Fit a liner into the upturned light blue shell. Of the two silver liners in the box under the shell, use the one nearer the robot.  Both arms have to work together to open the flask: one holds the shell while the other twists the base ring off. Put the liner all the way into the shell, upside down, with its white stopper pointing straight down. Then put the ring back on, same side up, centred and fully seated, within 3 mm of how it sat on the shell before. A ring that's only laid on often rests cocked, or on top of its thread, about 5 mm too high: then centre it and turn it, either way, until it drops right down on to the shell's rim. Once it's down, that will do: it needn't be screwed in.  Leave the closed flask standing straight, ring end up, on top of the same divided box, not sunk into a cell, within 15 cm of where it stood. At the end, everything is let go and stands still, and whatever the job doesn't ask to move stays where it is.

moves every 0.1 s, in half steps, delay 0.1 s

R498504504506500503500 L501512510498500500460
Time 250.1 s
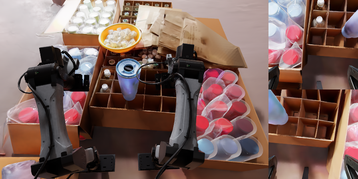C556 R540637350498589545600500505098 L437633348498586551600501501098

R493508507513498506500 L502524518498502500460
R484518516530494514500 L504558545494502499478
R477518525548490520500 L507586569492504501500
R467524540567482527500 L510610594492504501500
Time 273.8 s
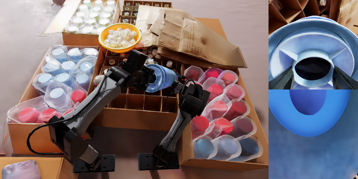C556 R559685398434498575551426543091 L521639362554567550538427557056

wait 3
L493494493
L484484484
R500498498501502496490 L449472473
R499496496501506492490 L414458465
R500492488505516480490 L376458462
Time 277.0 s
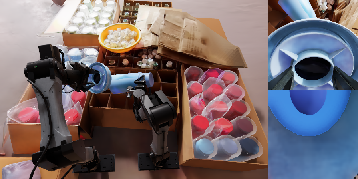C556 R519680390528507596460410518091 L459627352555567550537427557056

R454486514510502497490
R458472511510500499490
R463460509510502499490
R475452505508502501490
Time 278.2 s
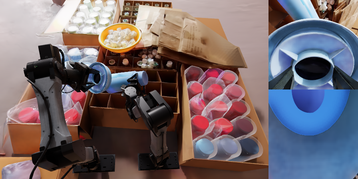C556 R510677391529507595456412520091 L459627352555567550537427557056

R493466505513498506490
R496472501511498506490
R496474501511498507490
R496478501511498507490
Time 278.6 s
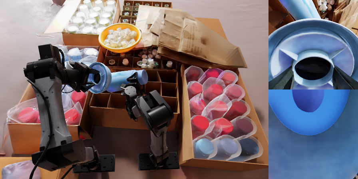C556 R510675391530505595456412518091 L459627352555567550537427557056

R498482502509500507490
R498484502507500507490
R498486502507500507490
R496488501505498507490
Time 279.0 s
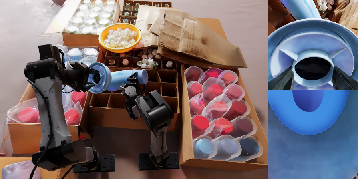C556 R511674391530504595456412518091 L459627352555567550537427557056

R496488501505498507490
R496490501505498507490
R496490501505498507490
R496490501505498507490
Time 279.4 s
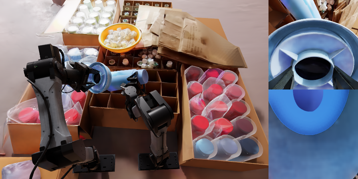C556 R511674391531504595456412517091 L459627352555567550537426557056

R496492501505498507490
R494492503503498504490
R494494503
R494498501
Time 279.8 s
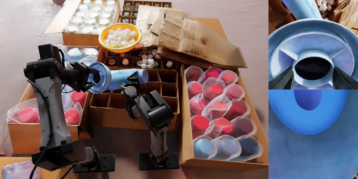C556 R511673391531502595458411516091 L459627352555567550537426557056

R496502499
R496506499
R496508499
R496508499
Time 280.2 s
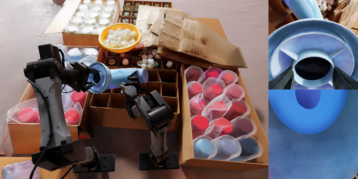C556 R511672391531501595459410515091 L459627352555567550537426557056

R486508502
R475508505498496498490
R459512509498494500490
R444518515498492500490
R435536518496490501490
R435558518494490501490
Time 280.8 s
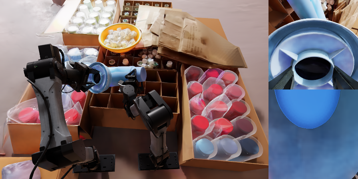C556 R507669392530499595460409512091 L459627352555567550537426557056

R439574516492492503490
R435574516493490507490
R444568515498490514490
R456560514503490523490
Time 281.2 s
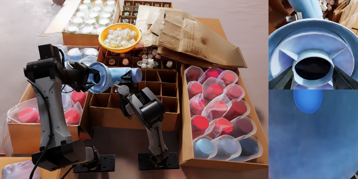C556 R500678395530502595461409514091 L458627352555567550537427557056

R468546512507492527490
R470532510509492527490
R473514507511492524490
R473504507511492522490
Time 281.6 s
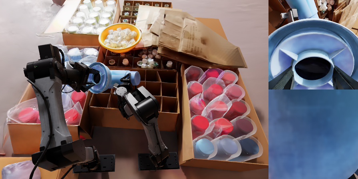C556 R499684396530505595465408516091 L458627352555567550537427557056

R473498507512492520490
R473496507512492518490
R473496507512492518490
R473496507512492518490
R473496507512492518490
R473496507512492518490
R477494505513492522490
R484494502515492524490
R497492496520494535490
R509490489524496545490
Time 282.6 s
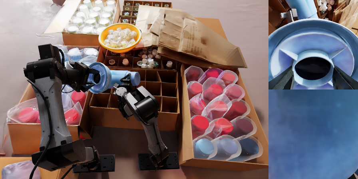C556 R499685396530505595466407516091 L458627352555567550537427557056

R524486485527496554490
R541484483529498556490
R566476490529498558490
R581464498530496562490
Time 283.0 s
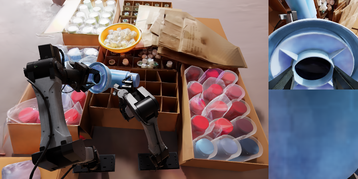C556 R500687394524506597485402510091 L458627352555567550537427557056

R604442509533494569490
R617420517537492573490
R617412517537484573490
R607420514533474571490
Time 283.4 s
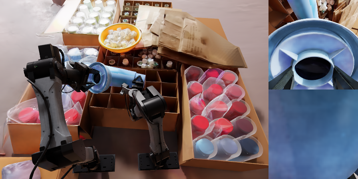C556 R515687397517509598511401507091 L458627352555567550537427557056

R590442504525462560490
R575462500518454549490
R563476494511448540490 L514500498
R558482491506444535490 L531500498
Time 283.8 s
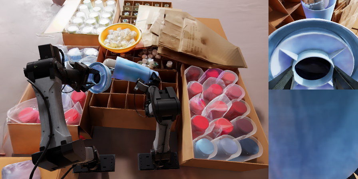C556 R532683399499507600535407507091 L459627352555567550537427557056

R556488489504444533490 L568500493
R555496493500442530490 L596504490
R555508497494442529490 L614508493498494498490
R559536496484442530490 L613508502498488498490
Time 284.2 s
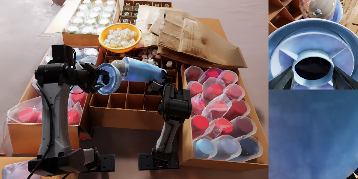C556 R543675399471496596544411510091 L475626348558566547541426553056

R562568490472444531490 L609508512498484500490
R566586488463446534490 L609508518498480500490
R564594488459454535490 L608508522500478500490
R562594490455460537490 L610510524500478500490
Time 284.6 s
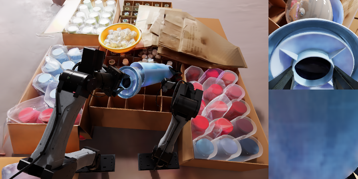C556 R552673399443492582541411520091 L496625344560566545542426552056

R550592490453474536490 L607514528500478500490
R541590495451484536490 L609512528500478502490
R533588498449498538490 L583500529504478501490
R531588506451508538490 L561488528506480497490
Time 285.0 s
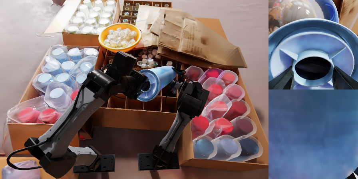C556 R555674397428494569534410528091 L516628343558569544543429556056

R535588513448516540490 L527488528506482497490
R540588517451520538490 L509490527506486499490
R542584518453522538490 L505496525506490499490
R542584520453522538490 L505500521506494501490
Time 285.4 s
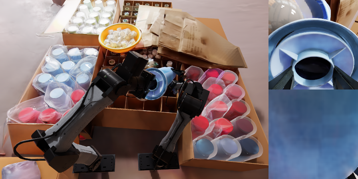C556 R554675396426495567534411531091 L518627344556568548539428557056

R540578519455522537490 L506502517506494501490
R534562518460520531490 L504502517504496501490
R524544517466518526490 L504504513
R516532516473512521490 L503506508
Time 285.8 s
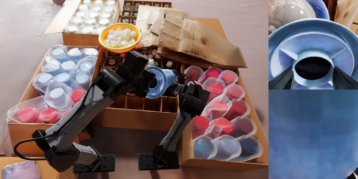C556 R558682397430496572543418537091 L519626346555567550538427556056

R511526511478508515490 L501504504
R505518507485504510490 L500504502
R500514502489500507490 L498504500
R496508499494498503490 L498504500
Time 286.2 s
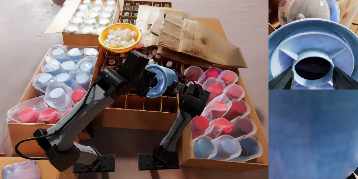C556 R560685398435498576552425542091 L519626347555566551537426556056

R494502497 L498506500
R494496497502496496490 L500506498
R489488494509492491490 L500504498
R489484493511492489490 L500504498
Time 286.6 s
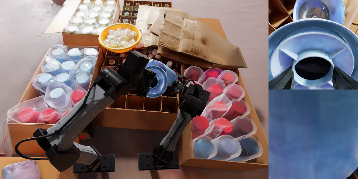C556 R560687399437499577556430545091 L519627347555567551537426556056

R491484495511492489490
R495484495511494491490
R496486498509498493490
R500488500507500495490
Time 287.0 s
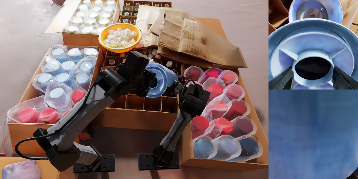C556 R559686397433499575552427545091 L519627347555567550538426556056

R502492502
R504494502
R504494502
R504494502
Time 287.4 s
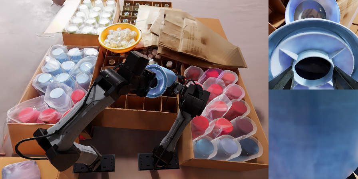C556 R559686397433498575551426544091 L519627347555567550538427557056

R502494502 L497506510
R501494504 L493514521
R502494502 L488530549502500498490
R504494502 L482540574504502497490
R504496502 L487544583507504495490
R502498502 L496538580509508493490
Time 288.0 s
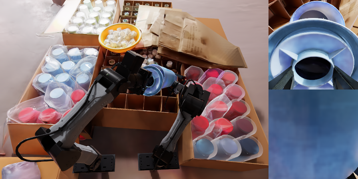C556 R559685397433498575550425543091 L514635356552568551536428560056

L513524558509510493490
L523512541511510493490
L530508530509508493490
L531512526509506495490
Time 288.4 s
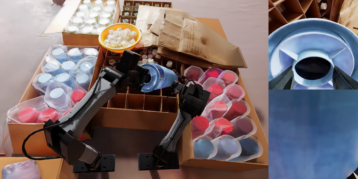C556 R559685398434498575551426543091 L516640363555566551535426558056

L531516524506506497490
L531518524504504499490
L531516522504504499490
L532514520504504499490
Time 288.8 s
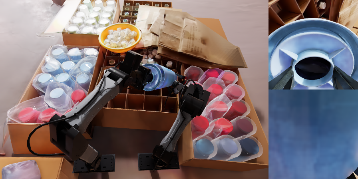C556 R560686398435499576552426543091 L519644367556565551535426557056

L526516517
R496496498 L522522517
R495496495502496498490 L518526514
R493496495504494497490 L517532510
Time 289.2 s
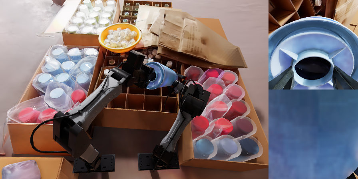C556 R561686399437499577553427543091 L522643370558562553534422553056

R491496495504494497490 L514532504495500505514
R492496497 L508524501496500503507
R492496497 L508524503496500503506
R494500499 L506522503
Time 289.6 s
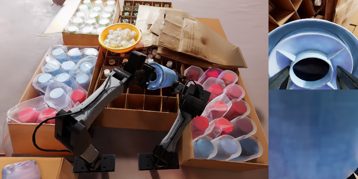C556 R561685398436498577552426542091 L523644370558562552534423554063

R494500499 L506522503
R494500499 L506522503
R494500499 L506522503
R494500499 L506522503
R494502497 L506522503
R494502497 L506522503
R494502497 L506522503
R494502497 L506522503
R494502497 L506522503
R494502497 L506522503
R494502497 L506522503
R494502497 L499514496496500503517
R494502497 L491508491496500503517
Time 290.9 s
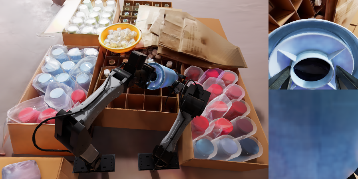C556 R561685398436498577551425541091 L524644370558562553534423553069

R494504497 L482500482496500503510
R496506499495498505490 L473492474495500505500
R498506500493498505490 L457476460495500505500
R504508502494502503490 L444462452
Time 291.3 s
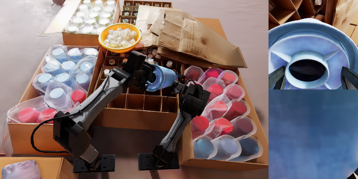C556 R559684397433498574549424542091 L522643368558563552535423554079

R505512505493506505490 L414460449
R501512508491506507490 L392464450
R477516505483500510490 L375478450
R451522502476496513490 L375492450495506505500
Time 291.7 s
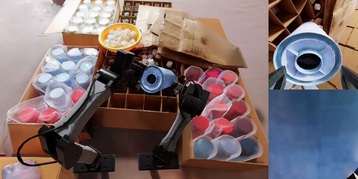C556 R557684397430498571548425545091 L509636363557562555532422554079

R420528496465488518490 L380502446493508505500
R399530489461482519490 L384504443491512505500
R387532487457478521490 L391502442494514503500
R383536483453476520490 L399500441494516503500
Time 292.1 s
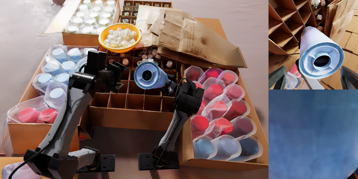C556 R540688396421503562547439563091 L484633358553562557531423556079

R383540481451476522490 L429498444494518501500
R382540479449474522490 L458496450496518499500
R382538477449474522490 L489490460498518498500
R382538475451472522490 L502488470500516498500
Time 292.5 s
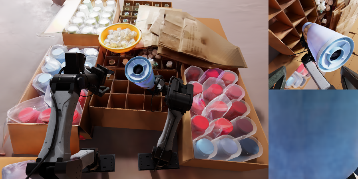C556 R519692395412507547541461582091 L472634354554565554533425557079

R382540475451472522490 L507486477502512498500
R382546475453470522490 L506484483502508498500
R394550480459472521490 L504486484502506498500
R407544486467476518490 L504486486
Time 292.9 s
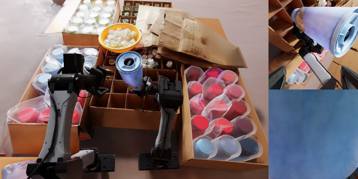C556 R501696391406506532531488594091 L473634353556564552535425556079

R437540492484482512490 L504486488
R460538495499488508490 L501490490
R484536498514494504490 L501494494
R500536498522498501490
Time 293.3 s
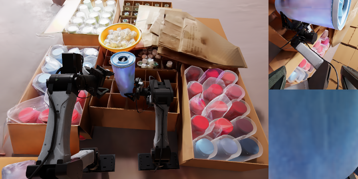C556 R488706389402504521522515597091 L473632351557564552535424555079

R504528499529498498490
R504522501533498496490
R506516501535498496490
R506520499535500496490
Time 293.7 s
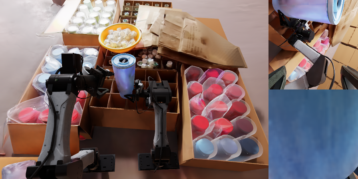C556 R488709390402504521521516596091 L473632351558564551535424555079

R505518495531500496490
R507516495529500496490
R506516497525502497490
R506516497525502497490
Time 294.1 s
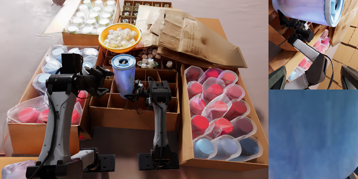C556 R488710390402503520520513597091 L473632351558564551535424555079

R506516497525502497490
R506516497523502495490
R506514497521502497490
R506512499515502496490
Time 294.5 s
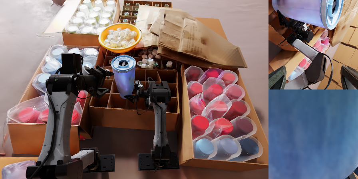C556 R488710389402502520520506598091 L473632351558564551535424555079

R506510501510502497490
R506508503
R506508503
R506508503
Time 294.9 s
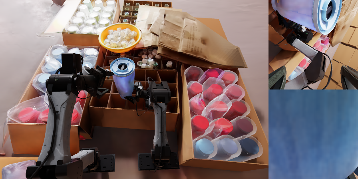C556 R488710389402502519519499598091 L473632351558564551535424555079

R504508502494502499490
R504508502492502501490
R504508502492504501490
R504506502492502501490
